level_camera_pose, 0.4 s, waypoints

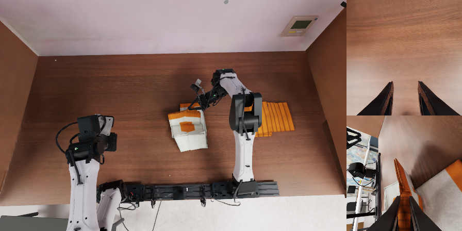R 90 820 351, -84 41 -36, 18 84 52, 12. L -263 743 182, -9 92 37, 99 11 -3, 31. Camera 901, 1 93 36, 100 -1 0
R523705338416541464518584552012 L434686296491592537599511497031

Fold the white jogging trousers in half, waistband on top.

R524707340415540466517582555000 L434686296491592538599511497032
